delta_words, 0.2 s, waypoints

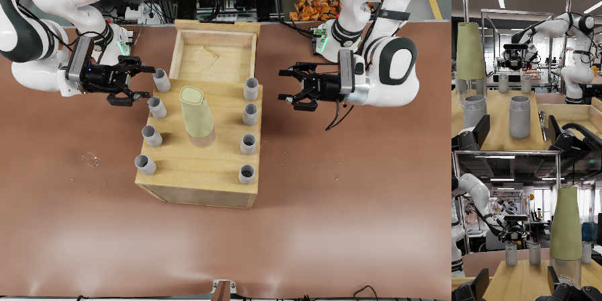R -210 606 410, 100 0 -9, -9 0 -100, 76. L 137 652 428, -100 0 9, 9 -1 100, 75. Camera 1046, -2 94 34, 100 2 0

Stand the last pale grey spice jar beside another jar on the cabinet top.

done
